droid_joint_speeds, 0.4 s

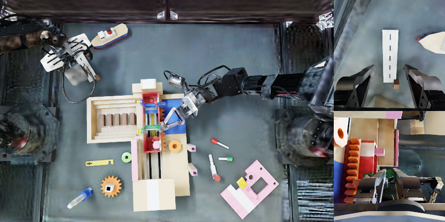R joints -26 29 33 116 76 -66, 24 9 125, -57 82 -1, -3 0 100, 13. L joints 55 1 39 -2 50 112, 241 297 51, -2 -2 -100, 56 -83 1, 56. Camera 0 1 699, 12 0 -99, 1 -100 0

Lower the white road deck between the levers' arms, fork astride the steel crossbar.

[0.00, 0.00, 0.00, 0.00, 0.01, 0.01, 1.00, 0.00, 0.00, 0.00, 0.00, 0.00, 0.00, 0.08]
